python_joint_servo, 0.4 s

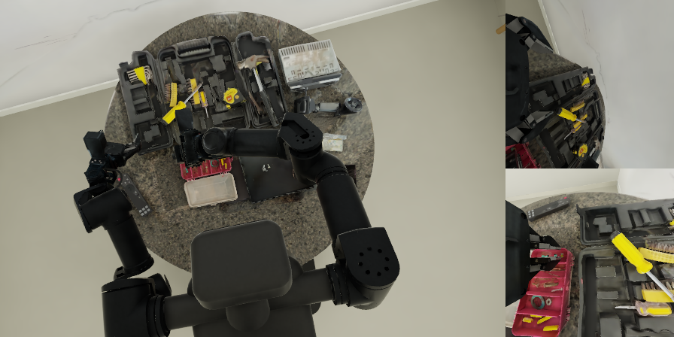R joints -57 0 98 -64 -144 18 -50, 353 161 66, 0 31 -95, 0 -95 -31, 16. L joints 10 8 16 -114 -12 47 -40, 460 324 144, 77 -24 -59, -28 -96 2, 107. Camera 194 -41 1270, 7 -2 -100, -18 -98 0
right.servo_j([-0.996, -0.007, 1.709, -1.109, -2.508, 0.320, -0.877])
right.gripper.move(0.016)
left.servo_j([0.168, 0.140, 0.273, -1.992, -0.203, 0.815, -0.701])
left.gripper.move(0.107)

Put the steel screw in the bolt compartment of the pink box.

right.servo_j([-1.058, -0.139, 1.718, -1.289, -2.488, 0.415, -0.905])
right.gripper.move(0.015)
